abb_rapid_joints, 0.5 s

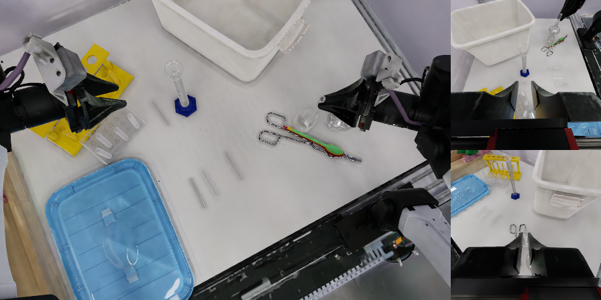R joints -23 49 28 -14 -57 -31, 261 -269 161, 73 61 -30, 64 -77 0, 10. L joints -11 121 112 -53 67 60, 435 77 213, 1 -94 -35, -100 -1 1, 33. Camera 156 9 757, 18 -10 -98, -47 -88 1
T_ROB_R: MoveAbsJ [-22.6,49.1,27.9,-14.0,-57.0,-30.7], vmax, fine, tool0;
T_ROB_R: g_MoveTo 10.4;
T_ROB_L: MoveAbsJ [-10.6,120.8,111.6,-53.3,67.0,60.1], vmax, fine, tool0;
T_ROB_L: g_MoveTo 33.0;

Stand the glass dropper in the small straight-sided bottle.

T_ROB_R: MoveAbsJ [-22.0,49.6,27.4,-13.7,-56.1,-31.2], vmax, fine, tool0;
T_ROB_R: g_MoveTo 0.0;
T_ROB_L: g_MoveTo 33.9;
